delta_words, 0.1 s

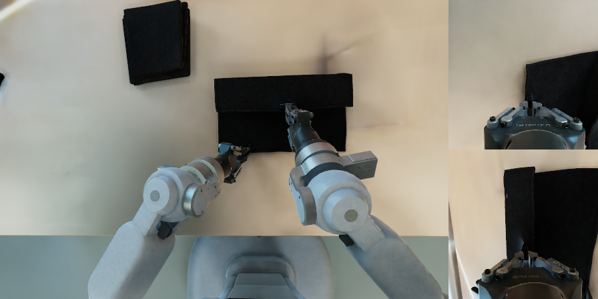R 74 765 162, -17 74 65, 2 66 -75, 9. L -20 859 76, 41 85 34, 2 -38 93, 9. Camera 875, -9 99 9, 100 9 0

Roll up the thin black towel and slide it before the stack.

R down 33 near 18 cw 1 tipleft 1 close 9 L right 0 tipaway 0 close 9
